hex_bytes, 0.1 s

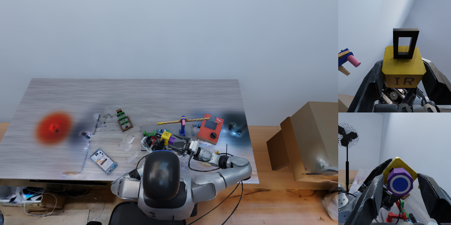R 1 812 315, -89 -31 33, 38 -12 92, 47. L -31 813 328, 45 -81 38, -30 -54 -78, 46. Camera 1049, -2 87 50, 100 2 0

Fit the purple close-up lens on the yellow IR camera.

8068028037F38118186CE800800800800800800FB3
